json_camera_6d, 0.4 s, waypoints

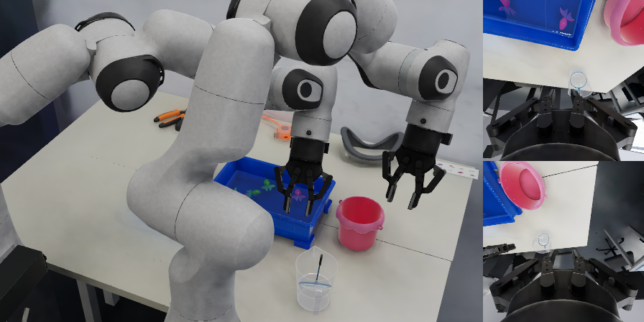R 341 78 1344, -27 95 18, 84 32 -43, 38. L 128 104 1436, -16 99 2, 97 16 -16, 35. Camera 1130, 0 -80 -60
{"right": {"position": [0.341, 0.078, 1.344], "rotation": [0.462, -0.032, 0.886, 0.844, 0.321, -0.429], "gripper": 0.038}, "left": {"position": [0.128, 0.104, 1.436], "rotation": [0.157, 0.005, 0.988, 0.975, 0.160, -0.156], "gripper": 0.035}}

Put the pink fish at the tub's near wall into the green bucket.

{"right": {"position": [0.341, 0.078, 1.344], "rotation": [0.462, -0.032, 0.886, 0.844, 0.321, -0.429], "gripper": 0.038}, "left": {"position": [0.081, 0.083, 1.532], "rotation": [0.300, -0.359, 0.884, 0.936, 0.290, -0.200], "gripper": 0.035}}
